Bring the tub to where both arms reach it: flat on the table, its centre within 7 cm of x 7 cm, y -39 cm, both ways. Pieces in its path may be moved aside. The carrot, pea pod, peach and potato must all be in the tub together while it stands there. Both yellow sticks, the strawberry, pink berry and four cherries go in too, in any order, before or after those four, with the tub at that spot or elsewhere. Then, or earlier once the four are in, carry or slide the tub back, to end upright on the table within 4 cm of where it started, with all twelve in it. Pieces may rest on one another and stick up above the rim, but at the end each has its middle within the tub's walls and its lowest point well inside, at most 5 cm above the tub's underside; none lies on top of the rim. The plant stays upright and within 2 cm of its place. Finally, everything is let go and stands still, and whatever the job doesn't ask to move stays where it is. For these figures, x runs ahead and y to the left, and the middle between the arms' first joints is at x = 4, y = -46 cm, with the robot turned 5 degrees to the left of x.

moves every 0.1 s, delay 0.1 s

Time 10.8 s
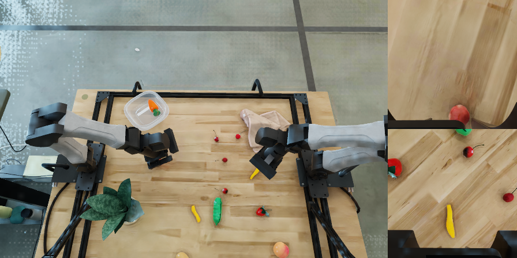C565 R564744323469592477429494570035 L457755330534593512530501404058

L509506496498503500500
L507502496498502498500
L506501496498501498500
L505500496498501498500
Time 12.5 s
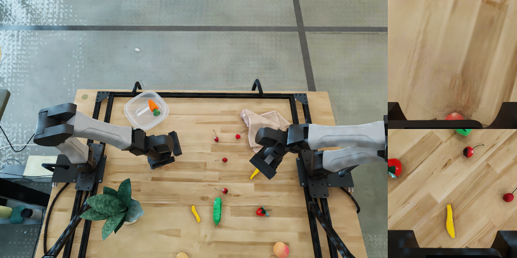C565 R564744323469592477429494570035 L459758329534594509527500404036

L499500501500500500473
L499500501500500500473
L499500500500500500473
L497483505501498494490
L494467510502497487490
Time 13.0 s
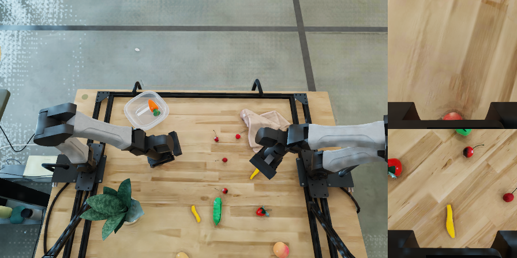C565 R564744323469592477429494570035 L459758329534594509527499404028

L487453530504489481490
L479450548505482480490
L474458566506476485490
L471466572505474489490
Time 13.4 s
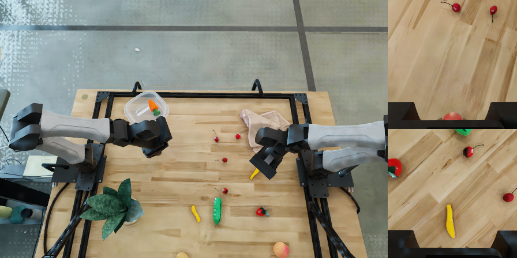C565 R564744323469592477429494570035 L459741339554582518538495408028

L466483572503474498490
L465492572500474503490
L470503567497478508490
L475513562493481510490
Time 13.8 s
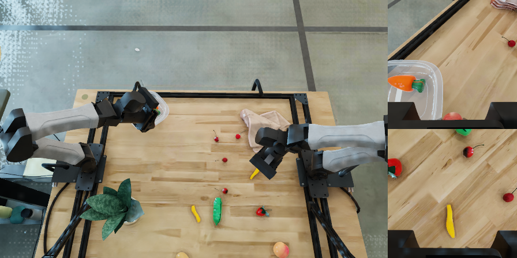C565 R564744323469592477429494570035 L451734365550577539565495424028

L480534544488487514490
L482548529485491517490
L487551511484496516490
L490546502485498514490
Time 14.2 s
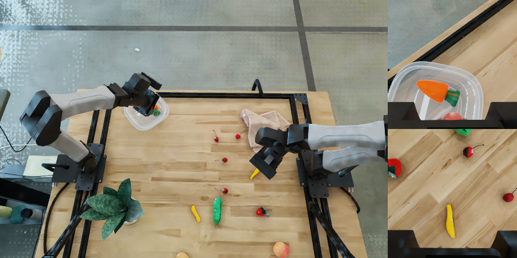C565 R564744323469592477429494570035 L447745382533587537577498437028

L493531498489499510490
L496521499493500507490
L496510499496500504490
L496505499497500503490
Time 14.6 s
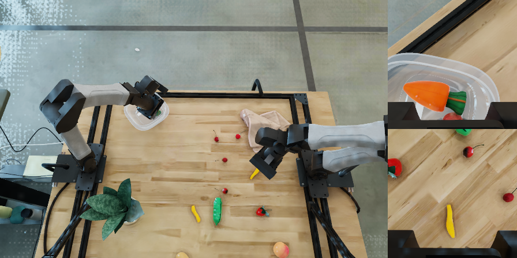C565 R564744323469592477429494570035 L447756382524593529578499437028

L496501499498500502490
L496501499
L495501498498500502490
L495501498498500502490
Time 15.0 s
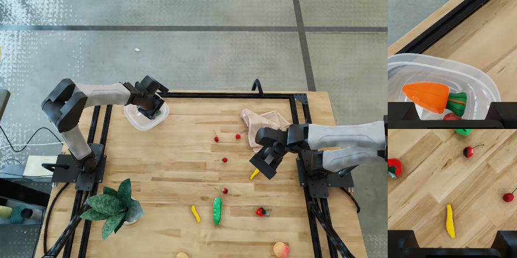C565 R564744323469592477429494570035 L447756382524593528577499437028

L495501498498500502490
L496502498
L496502498
L497501499
L498500499
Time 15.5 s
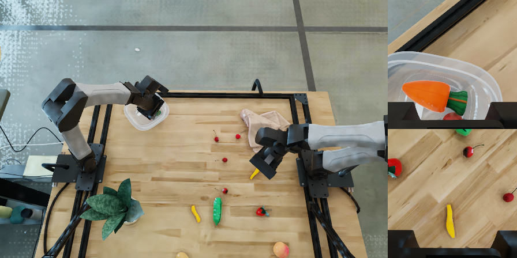C565 R564744323469592477429494570035 L446756382522594527577500437028

hold
hold
hold
L501500501500500500514
L501500501500499500510
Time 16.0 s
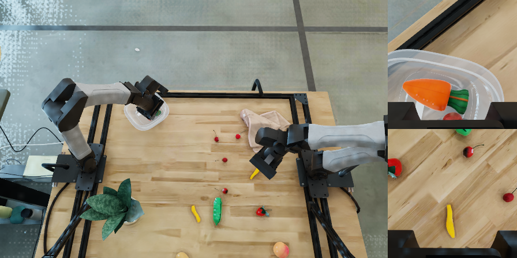C565 R564744323469592477429494570035 L446756381522594526577500437028

L501500501500499500510
hold
hold
hold
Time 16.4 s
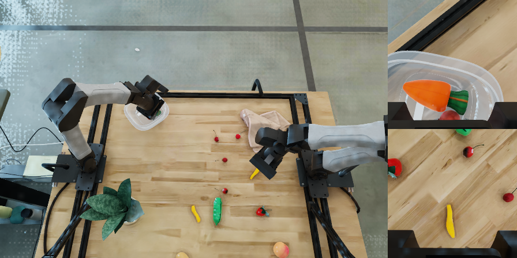C565 R564744323469592477429494570035 L446756382522594527577500437037

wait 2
L494481498503499497500
L489463496506499495500
L494440495509502492500
L501426494510505491500
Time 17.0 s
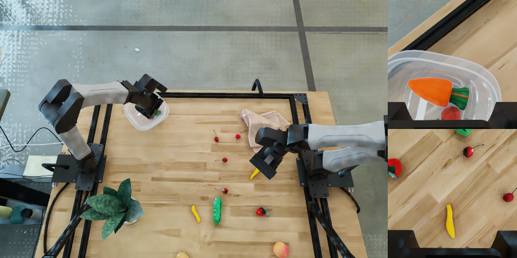C565 R564744323469592477429494570035 L445751382524593529578499437037

L512451483503512497490
L521476474497517503490
L523502469493518507500
L519517469491516509500
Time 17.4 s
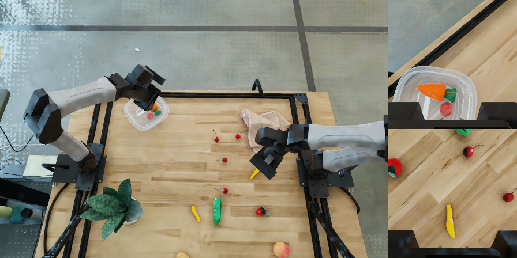C565 R564744323469592477429494570035 L450734380533589533573499431026

L507516480494510508500
L501508489497506504500
L500499495500504501500
L502497498501503500500
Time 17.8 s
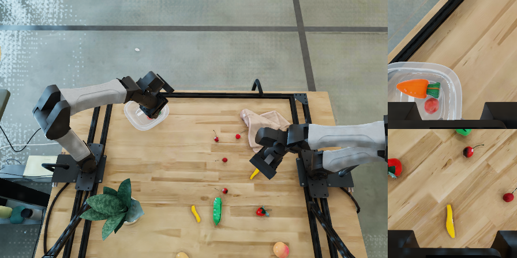C565 R564744323469592477429494570035 L453739374528593524566499425026

L502497498
L502497498
L502497498
L501498498
L501498499
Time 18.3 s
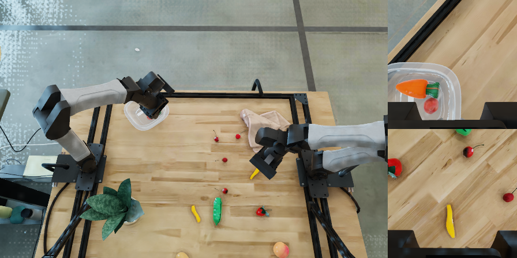C565 R564744323469592477429494570035 L453739374528593524565500424026

L500498500
L500498500
L500498500
L500498500
L500498500
L500498500
L500498500
hold
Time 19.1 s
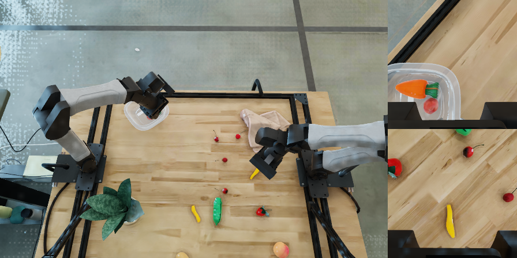C565 R564744323469592477429494570035 L453739374529593524564500423026

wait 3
L500512499497500503500
L501524498494501506500
L500529497493501508500
L500533497492501509500
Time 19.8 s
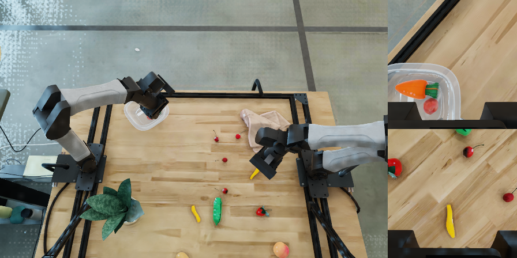C565 R564744323469592477429494570035 L453740374527594523564500423026

L500524498494501507500
L502515500496500504500
L502509500498500502500
L502509500
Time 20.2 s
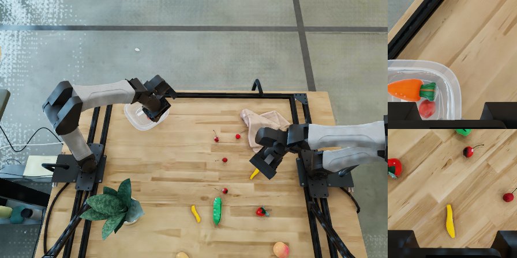C565 R564744323469592477429494570035 L453746373522596518564500423026

L501510499498500502494
L501510500498500502494
L501510500498500502494
L500510499498500502500
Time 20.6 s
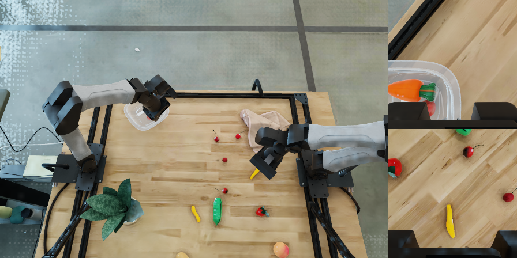C565 R564744323469592477429494570035 L453746373522596518564500423018

L500510499498500502480
L500510499498500502485
L501509500498500502495
L500508500
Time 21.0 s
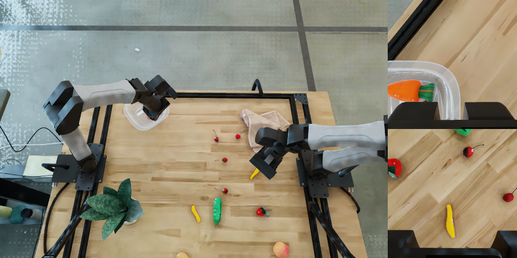C565 R564744323469592477429494570035 L454746373522596518564500423003

L499507500
L498506501
L501505497500497502497
L505503491500495502497
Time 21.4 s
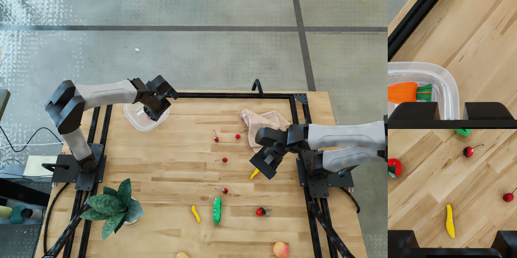C565 R564744323469592477429494570035 L454746373522596516563499422004

L515503479500495502497
L523502469500495501497
L532499459500495500497
L537497454500494499497
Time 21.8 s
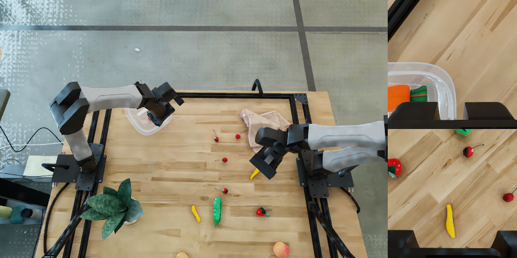C565 R564744323469592477429494570035 L459749365519597516562500422004

L539495453500493499497
L538494454501493500497
L536494456501492500497
L534494456501492501497
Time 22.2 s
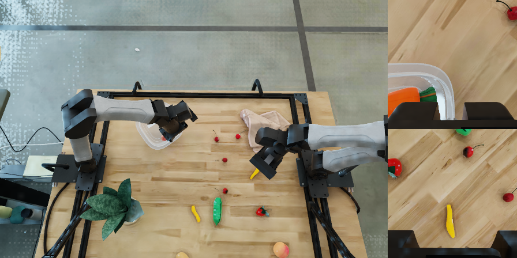C565 R564744323469592477429494570035 L473749348520597514560499420003

L533494456502492501497
L533494456502492501497
L532494456502492501497
L532494457502492501497
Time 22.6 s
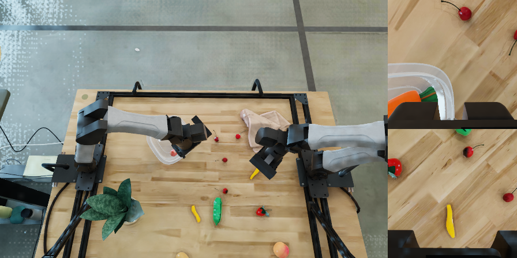C565 R564744323469592477429494570035 L485749332520597514560499420003

L532494457502493501497
L531493458502493501497
L527493462502494500497
L523493468502494500497
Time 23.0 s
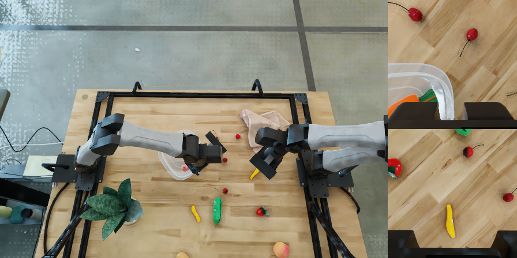C565 R564744323469592477429494570035 L498749315520597514561499421003

L516494477502495500497
L512496484501496500497
L504496494502496501497
L499496500502496501497
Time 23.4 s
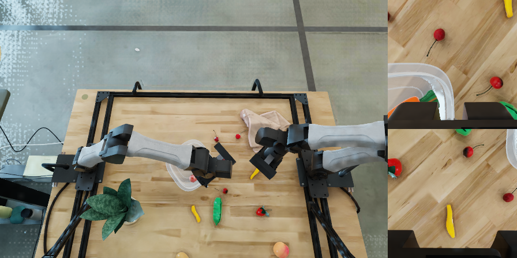C565 R564744323469592477429494570035 L505749306522597514561498421003

L497496502502496501497
L497496502502496500497
L497496502502497500497
L497496503502497501497
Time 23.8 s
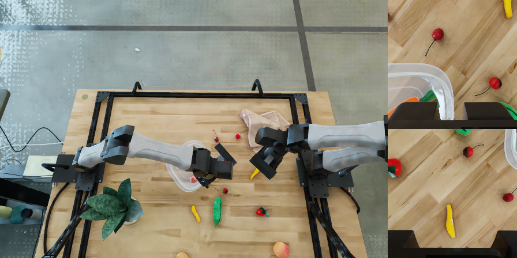C565 R564744323469592477429494570035 L505749306521597514562498421003

L497496502
L497496502
L498497501
L499497501
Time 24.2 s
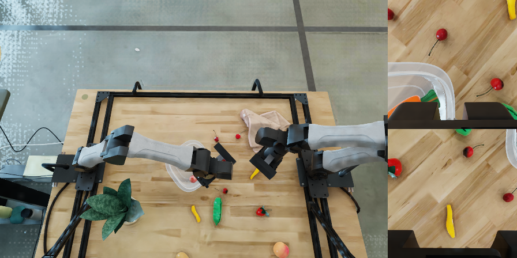C565 R564744323469592477429494570035 L505749306520597516563500423003

L499498501
L500498500
hold
hold
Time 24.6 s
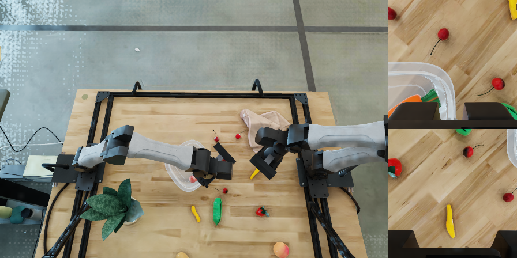C565 R564744323469592477429494570035 L504749306520597517564500423003

hold
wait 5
L501499500499500499519
L501499500499500499519
L501499500499500499517
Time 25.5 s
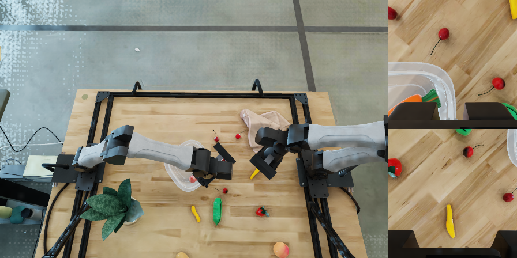C565 R564744323469592477429494570035 L504748306519597517564501423015

hold
L502499499
L502499499
L502499500
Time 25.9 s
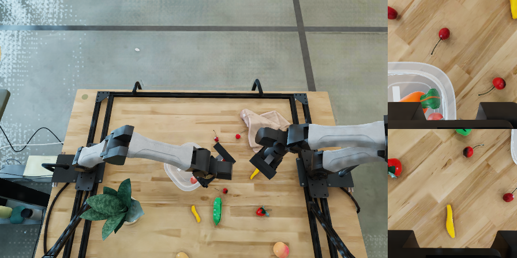C565 R564744323469592477429494570035 L504748306519597517564501423021

hold
L503483498499508495500
L504466495499516490500
L501461489499531490500
L499460484499542490500
L498471478500550491500
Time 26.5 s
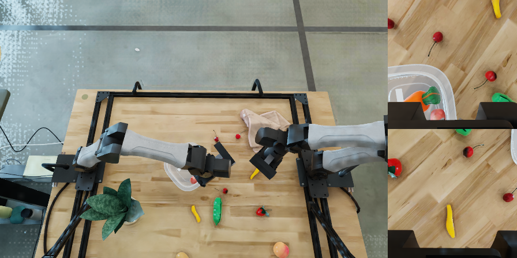C565 R564744323469592477429494570035 L504742306527596513552497414021

L494486474502555494500
L492497473504557496500
L492499474505557495500
L493498475505557493507
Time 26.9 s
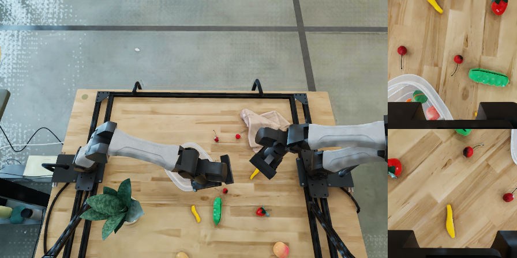C565 R564744323469592477429494570035 L502738299534594498505496400021

L494495476504557491507
L496494476503557489507
L497495475503557488500
L494500473503554488505
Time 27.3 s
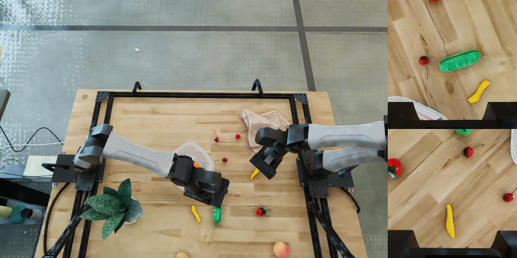C565 R564744323469592477429494570035 L499739293532593482453500412030

L492503471502551489500
L492513476501539494500
L494520481501529499500
L498515489501517500500
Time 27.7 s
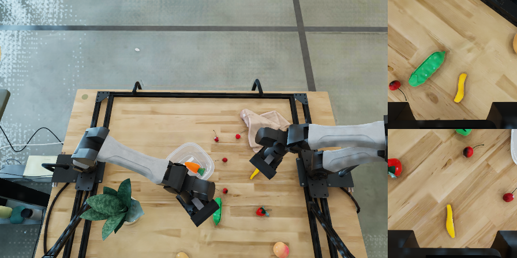C565 R564744323469592477429494570035 L495741286527592470420504440033

L500513494501510500500
L499513497501506501500
L499513497501505502500
L498514497501504502500
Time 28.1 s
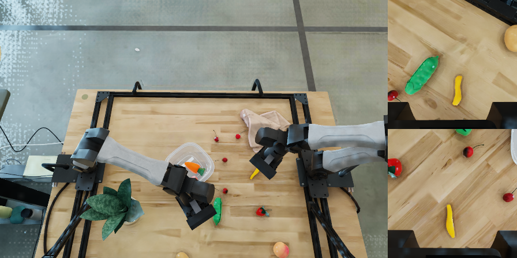C565 R564744323469592477429494570035 L496741284526591468415506447033

L498514497501504502500
L498512498500503502500
L498508498
L498504499
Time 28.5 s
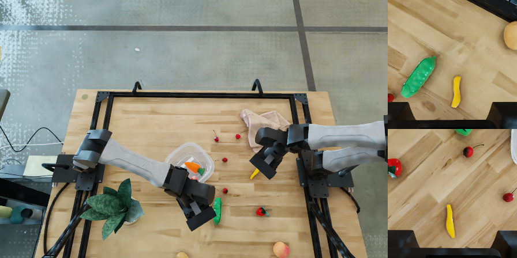C565 R564744323469592477429494570035 L495744284524592468414505450033

L499502500
hold
hold
hold
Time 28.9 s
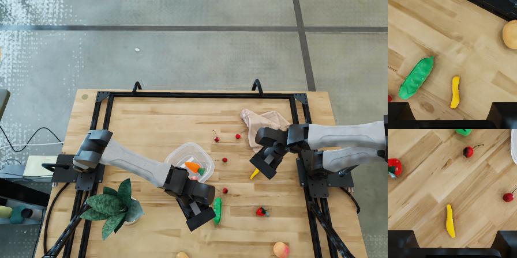C565 R564744323469592477429494571035 L495745283523592467413504451033

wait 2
L507507491501501501500
L514514482501503501500
L516522477501504502500
L515521478501504502500
L512514486
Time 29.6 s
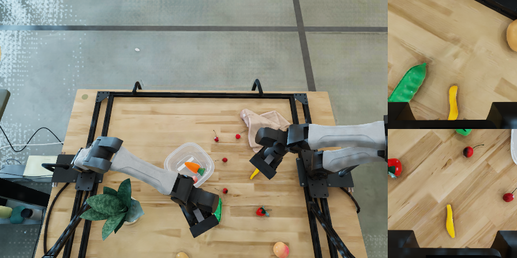C565 R564744323469592477429494571035 L497753279518593468411501454033

L511508492500501500500
L510500496
L511495496
L510492497
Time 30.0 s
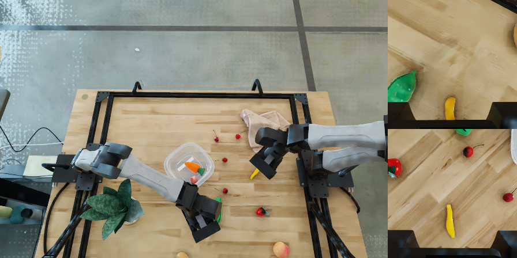C565 R564744323469592477429494571035 L497759276514594469411499455033

L510491497
L510492497499500497496
L510492497
L506495498500500498495
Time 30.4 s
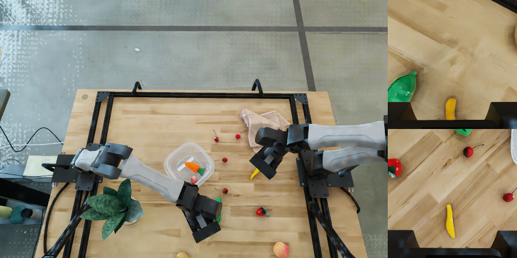C565 R564744323469592477429494571035 L497759276514594469411499455029

L503498499500500499500
L503498499500500499471
L503498499500500499476
L503498499500500499488
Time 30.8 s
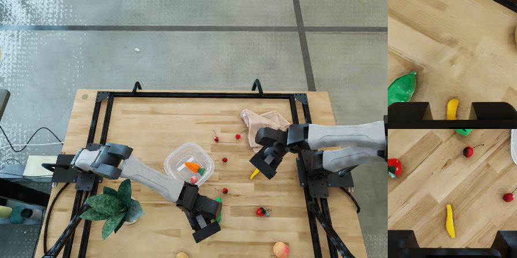C565 R564744323469592477429494571035 L497759276514594469411499455011

L503497499500500499491
L503498499500500499491
L503497499500500499491
L505472501498500493491
L507446504496501488491
L502423515495502482491
L498403527494502477491
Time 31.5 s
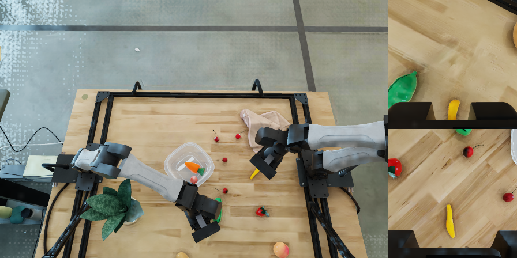C565 R564744323469592477429494571035 L497756277516593468410501456009

L491412548496500478491
L489433568498497481491
L483474582501494490491
L477504585503493498491
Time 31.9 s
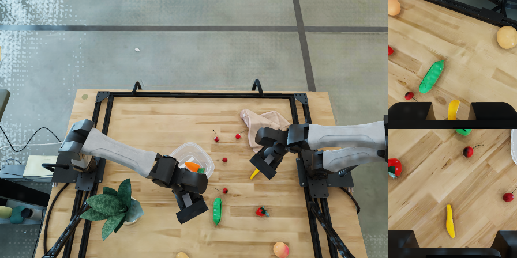C565 R564744323469592477429494571035 L495732291536586464413517454009

L475539568503495508491
L476558550502497514491
L485556526501500514491
L493553511500501513491
